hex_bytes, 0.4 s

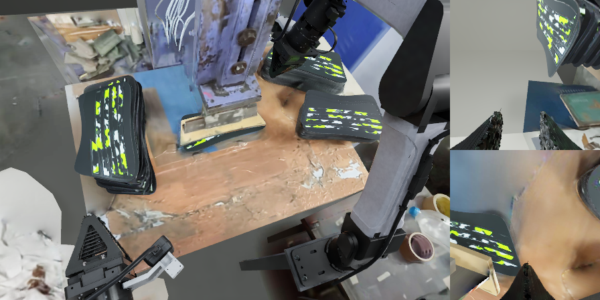R 185 482 428, -30 95 -11, 84 32 45, 0. L -130 424 59, -38 11 92, 5 99 -10, 29. Camera 574, 13 90 41, 99 -14 0

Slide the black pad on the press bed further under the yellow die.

92E70795F8267E9845FFF800800800800800800AEA
